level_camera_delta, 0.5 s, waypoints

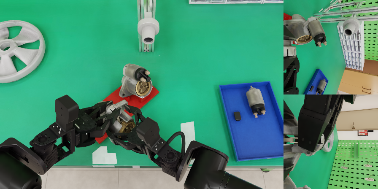R -94 742 307, -73 18 66, 67 0 74, 82. L -96 689 309, 65 35 67, 73 -8 -67, 28. Camera 885, -2 89 46, 100 2 0

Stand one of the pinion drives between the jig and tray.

R520507481495501508501 L500496502501500500472
